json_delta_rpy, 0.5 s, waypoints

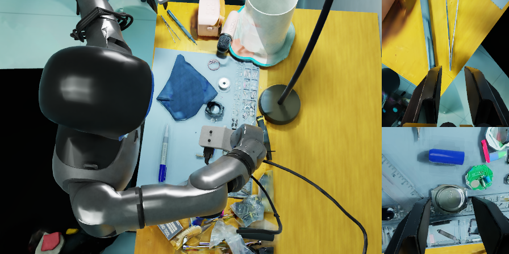R 250 40 16, -15 4 -99, 14 99 2, 40. L 45 417 50, 20 -29 -94, -82 -57 0, 22. Camera 165 -155 915, -2 27 -96, 100 6 0

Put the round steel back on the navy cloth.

{"right": {"position": {"x": -1.5, "y": -1.3, "z": -1.9}, "rotation": {"roll": 0.0, "pitch": 0.5, "yaw": 0.5}, "grip": 0.26}, "left": {"position": {"x": 0.2, "y": -0.1, "z": 0.0}, "rotation": {"roll": -0.1, "pitch": -0.1, "yaw": 0.0}, "grip": 0.28}}
